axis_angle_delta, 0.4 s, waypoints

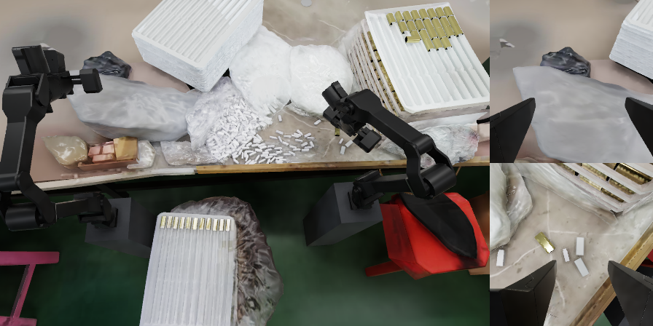R 206 -403 110, 19 -35 -92, -79 -60 6, 48. L 352 427 287, 76 1 -65, 0 -100 -1, 86. Camera -239 -26 989, 38 -2 -92, -7 -100 -1

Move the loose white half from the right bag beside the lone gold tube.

done
